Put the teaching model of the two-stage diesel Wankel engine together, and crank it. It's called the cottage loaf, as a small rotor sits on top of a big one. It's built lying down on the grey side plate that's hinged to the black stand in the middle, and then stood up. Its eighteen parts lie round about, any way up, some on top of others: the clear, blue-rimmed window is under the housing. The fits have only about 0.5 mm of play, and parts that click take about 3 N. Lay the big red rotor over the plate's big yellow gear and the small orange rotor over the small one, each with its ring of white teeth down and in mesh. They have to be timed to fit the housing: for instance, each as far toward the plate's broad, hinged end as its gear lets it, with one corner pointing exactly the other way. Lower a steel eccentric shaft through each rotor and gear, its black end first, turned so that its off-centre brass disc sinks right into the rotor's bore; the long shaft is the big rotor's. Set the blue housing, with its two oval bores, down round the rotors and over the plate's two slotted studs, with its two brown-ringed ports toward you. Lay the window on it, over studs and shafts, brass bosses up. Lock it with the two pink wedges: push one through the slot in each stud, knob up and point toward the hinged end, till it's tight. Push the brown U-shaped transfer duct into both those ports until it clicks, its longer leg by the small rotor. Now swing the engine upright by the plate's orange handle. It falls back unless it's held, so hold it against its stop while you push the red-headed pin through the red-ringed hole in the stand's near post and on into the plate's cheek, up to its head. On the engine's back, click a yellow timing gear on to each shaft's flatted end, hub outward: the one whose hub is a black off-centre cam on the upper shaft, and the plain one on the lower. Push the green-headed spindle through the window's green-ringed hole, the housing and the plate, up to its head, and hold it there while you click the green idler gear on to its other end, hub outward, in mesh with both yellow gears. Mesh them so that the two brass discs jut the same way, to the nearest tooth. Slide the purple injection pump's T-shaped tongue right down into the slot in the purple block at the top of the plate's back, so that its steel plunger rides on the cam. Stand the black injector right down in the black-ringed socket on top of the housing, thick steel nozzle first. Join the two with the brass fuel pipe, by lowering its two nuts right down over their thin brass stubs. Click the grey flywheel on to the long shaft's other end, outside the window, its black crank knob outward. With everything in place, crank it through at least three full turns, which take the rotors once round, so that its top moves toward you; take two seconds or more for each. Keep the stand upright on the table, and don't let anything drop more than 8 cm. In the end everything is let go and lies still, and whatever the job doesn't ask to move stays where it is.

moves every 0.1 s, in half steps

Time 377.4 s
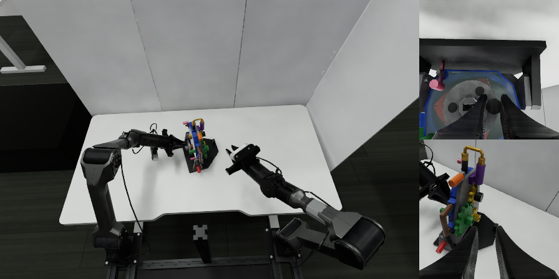C556 R510686358447533578580488559017 L458726389577560523471501596014

L500486500
L500490500
L500494500
hold
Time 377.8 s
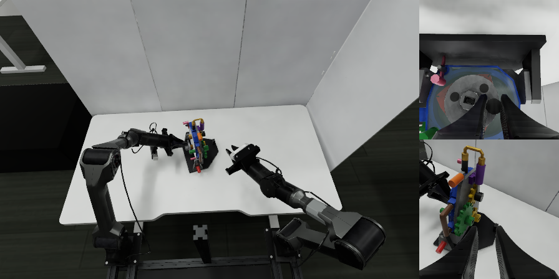C556 R510686358447533578580488559017 L458724389577560523471501596014

hold
hold
hold
L502488492
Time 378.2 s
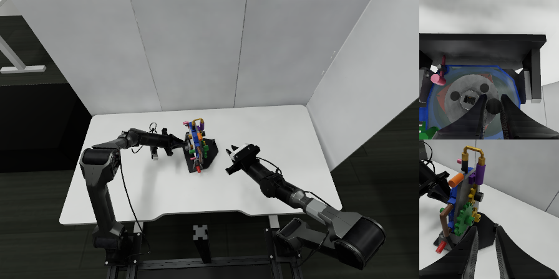C556 R510686358447533578580488559017 L458724389577559522472501596014

L503476485
L506474474
L510478467
L510490463
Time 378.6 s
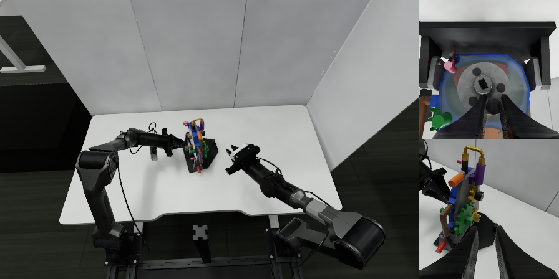C556 R510686358447533578580488559017 L459719384578559522473501596014

L510498460
L510510463
L512520464
L512530467
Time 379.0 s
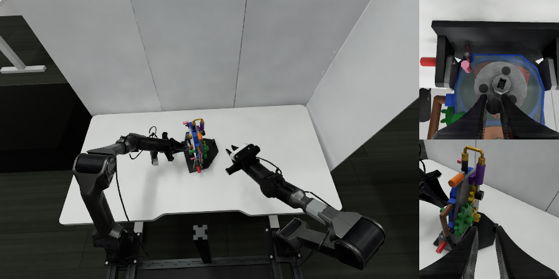C556 R510686358447533578580488559017 L461719379577559523471501596014

L511540469
L506548478
L503556485
L500562496
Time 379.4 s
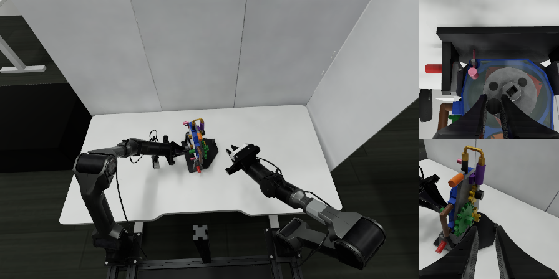C556 R510686358447533578580488559017 L462722377578557524472499596014

L497568504
L493564520496498505490
L488550536497496504490
L485532544
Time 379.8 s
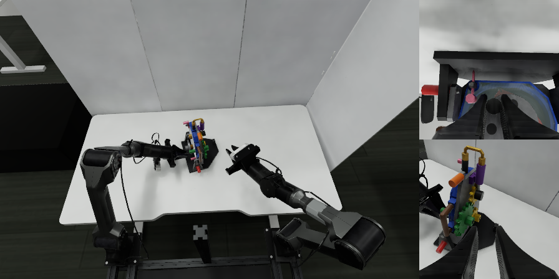C556 R510686358447533578580488559017 L461731379578559521473502596014

L484518547
L485500544
L486488542
L488476533
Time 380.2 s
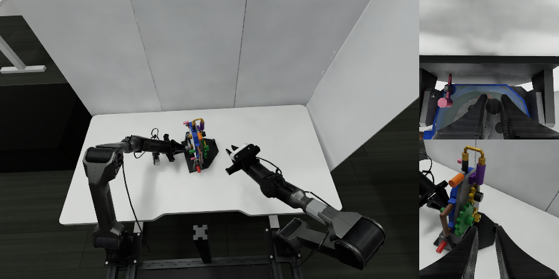C556 R510686358447533578580488559017 L459730387577559523471500596014

L492470523
L497468506
L498466501
L501464490
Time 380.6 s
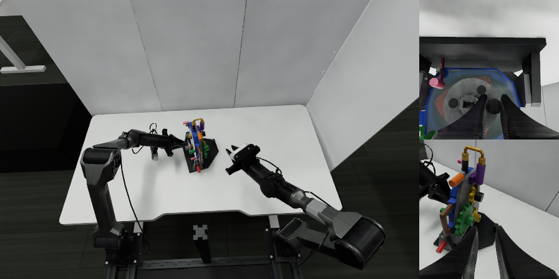C556 R510686358447533578580488559017 L458724389578559523471501596014

L504466482
L506474474
L508480468
L510490463
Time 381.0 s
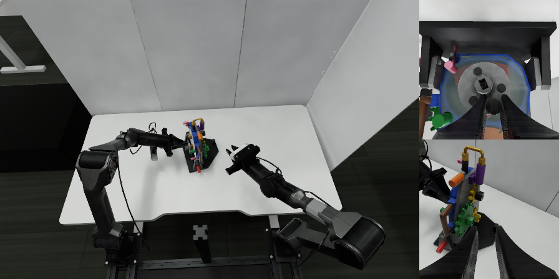C556 R510686358447533578580488559017 L459719384578559521473501596014

L510498460
L510510463
L512520464
L512530467
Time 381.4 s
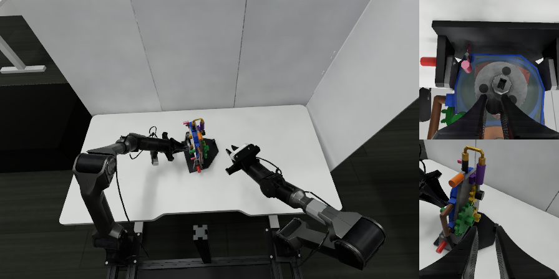C556 R510686358447533578580488559017 L461720379578559523471501596014

L511540469
L506548478
L503556485
L499562494
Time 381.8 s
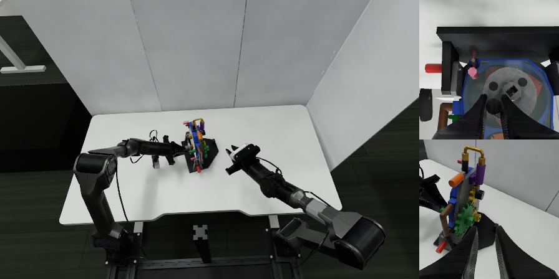C556 R510686358447533578580488559017 L462722377578557524471499596014

L498566501496500505490
L497556506496498505490
L493542517497496504490
L491532521
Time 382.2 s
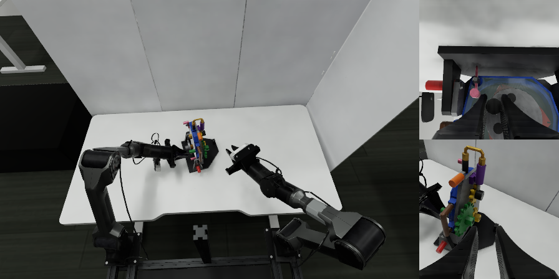C556 R510686358447533578580488559017 L462729377579558521472502596014

L490526524
L490522524
L492518518
L492512518
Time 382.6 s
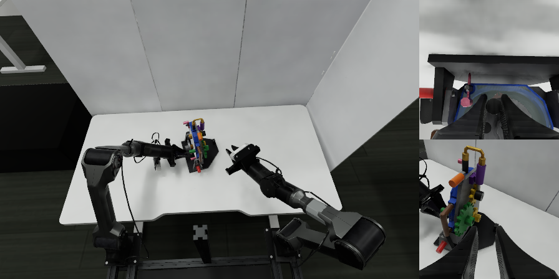C556 R510686358447533578580488559017 L461731379578558521472502596014

L493508520
L493506520
L494506514
L496504509
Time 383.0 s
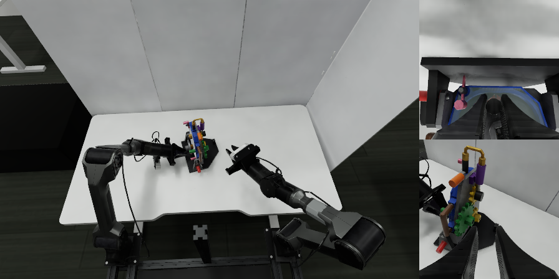C556 R510686358447533578580488559017 L461732381578559521473501596014

L495504507
L497504506
L497504506
L497504506
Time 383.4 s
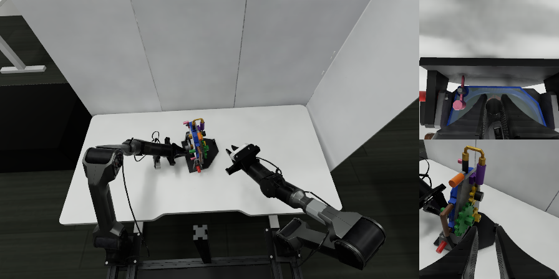C556 R510686358447533578580488559017 L461732381578559521473501596014

L497504504
L497502504
hold
hold
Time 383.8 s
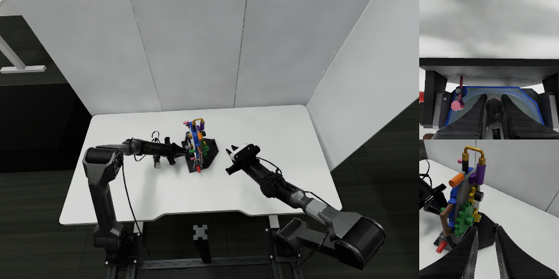C556 R510686358447533578580488559017 L460732382578559522472501596014

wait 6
L501500497
hold
L501500497500502500514
L501500497500502500514
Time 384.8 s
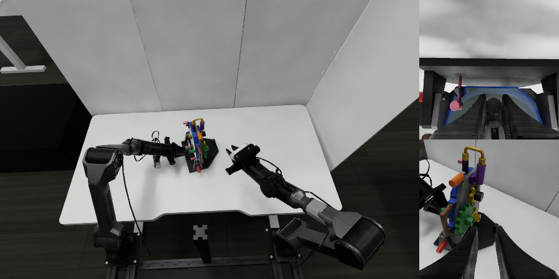C556 R510686358447533578580488559017 L460732382578559522472501596021

L501500497500502500511
L503500496
L503500496
L503500496
L503500496
L482486492
L463472486
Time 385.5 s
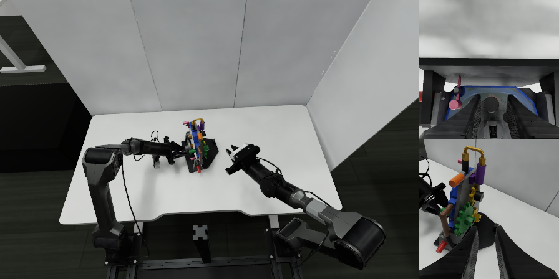C556 R510686358447533578580488559017 L459731383578559523472500596027

L447460481
L442460472
L462476475
L482490480
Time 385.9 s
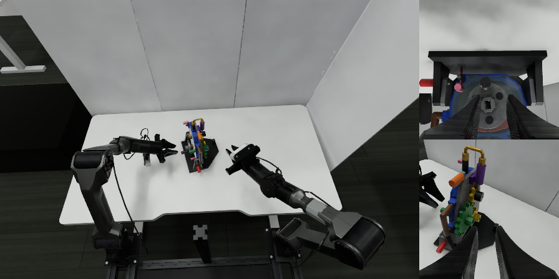C556 R510686358447533578580488559017 L451725381578559524472499596027

L496500484
L501502486
L504502486
L504500486
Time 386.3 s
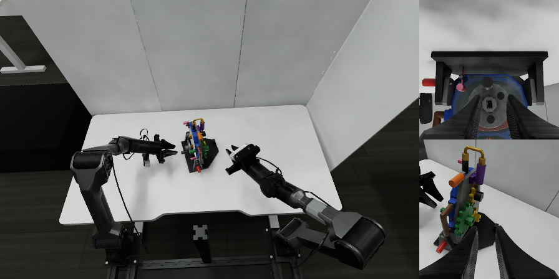C556 R510686358447533578580488559017 L450725381578559523472499596027

L503500489
L502500495
hold
hold
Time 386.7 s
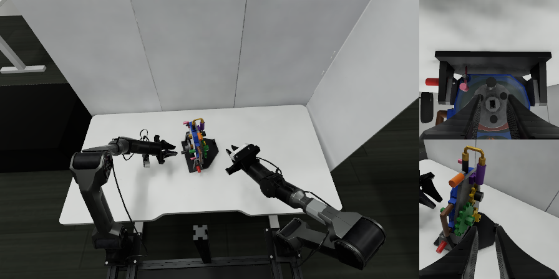C556 R510686358447533578580488559017 L450725380578559522472501596027

hold
hold
hold
hold
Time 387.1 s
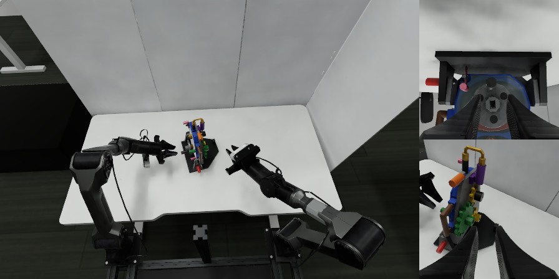C556 R510686358447533578580488559017 L450725380578559522472501596027

hold
hold
hold
hold
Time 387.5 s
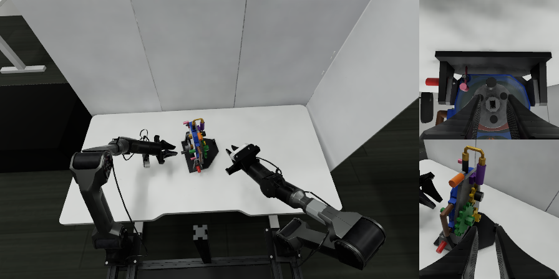C556 R510686358447533578580488559017 L450725380578559522472501596027

hold
hold
hold
hold
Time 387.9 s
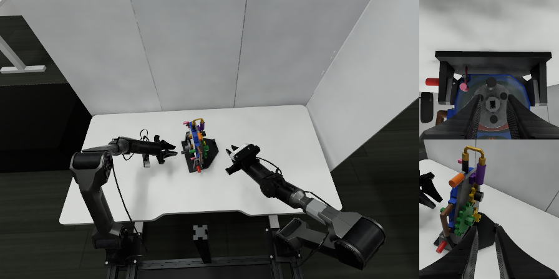C556 R510686358447533578580488559017 L450725380578559522472501596027

done
